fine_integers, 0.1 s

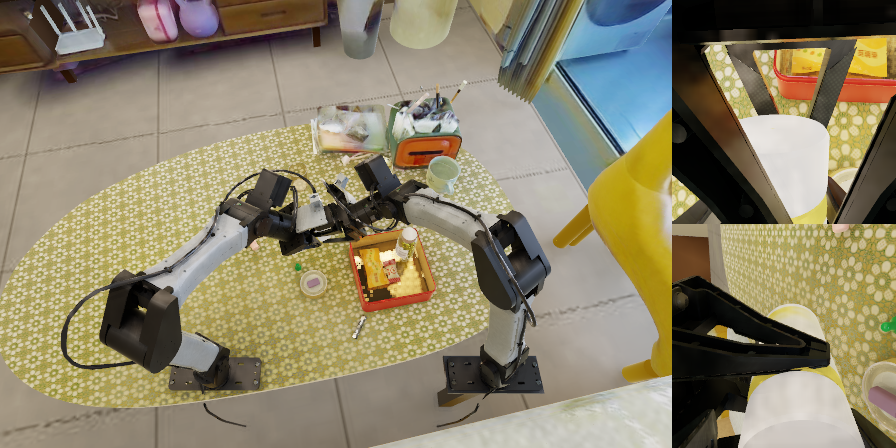R 275 73 162, -24 86 -45, 19 -41 -89, 58. L 280 91 147, 22 -57 -79, -96 -26 -8, 41. Camera -154 30 977, 49 1 -87, 0 -100 -1
27493,7297,16163,-20089,-3515,1224,5820,28042,9065,14710,21202,-16635,7887,4064

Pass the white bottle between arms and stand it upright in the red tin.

28129,8073,15262,-20297,-3308,996,5728,28042,9065,14710,21204,-16633,7874,3046
